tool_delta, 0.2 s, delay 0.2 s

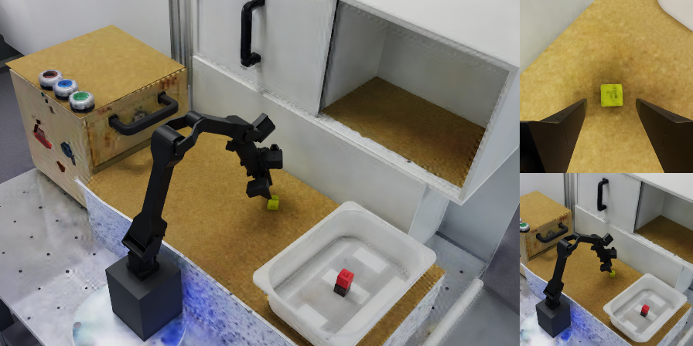R 92 1119 1245, 47 88 -5, -6 -2 -100, 59. Camera 1184, 4 65 76, 100 -6 0

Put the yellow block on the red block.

R503502501500500499501
